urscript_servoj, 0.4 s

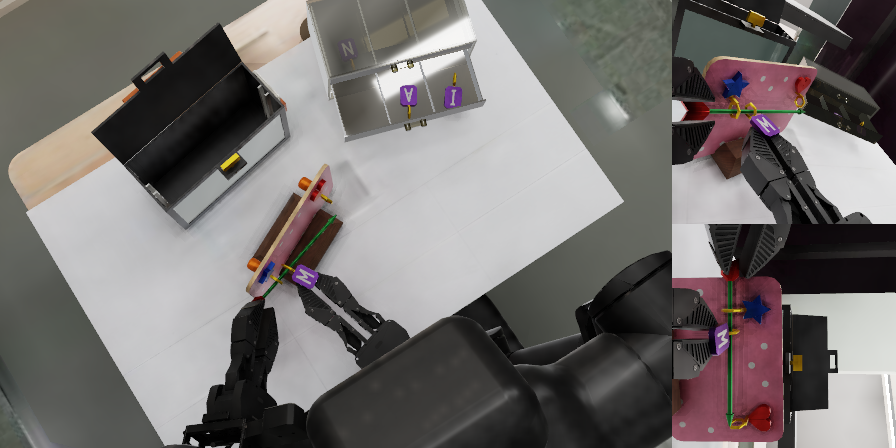R joints 6 -17 69 -61 6 -49 -59, 267 -7 87, 96 28 -1, 28 -96 0, 8. L joints -46 67 -116 -132 -3 29 36, 263 73 116, 69 -56 -45, -64 -19 -74, 18. Camera 145 22 1338, 14 -9 -99, -54 -84 0
servoj([0.0995, -0.3032, 1.2033, -1.0653, 0.1052, -0.8609, -1.0253]) # right
rq_move(236) # right
servoj([-0.7969, 1.1712, -2.0309, -2.3115, -0.0462, 0.5060, 0.6266]) # left
rq_move(212) # left

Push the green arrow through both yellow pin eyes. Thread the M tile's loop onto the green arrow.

servoj([0.1321, -0.3914, 1.2242, -1.3149, -0.0628, -0.5833, -0.9374]) # right
rq_move(255) # left
